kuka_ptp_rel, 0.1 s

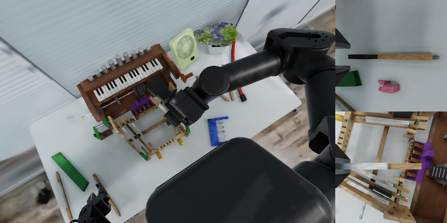R joints -67 -48 86 -129 -146 24 -83, 312 -86 185, 17 4 -98, 25 -97 0, 9. L joints -53 92 -115 -143 -91 6 -54, 229 303 87, 50 6 -87, -12 99 0, 27. Camera 163 28 848, 26 -16 -95, -52 -85 0

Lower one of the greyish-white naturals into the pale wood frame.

R: PTP_REL {A1 -1.44, A2 2.24, A3 2.30, A4 3.38, A5 -1.94, A6 -3.08, A7 0.67}
R: GRIP(0.0)
L: GRIP(26.9)
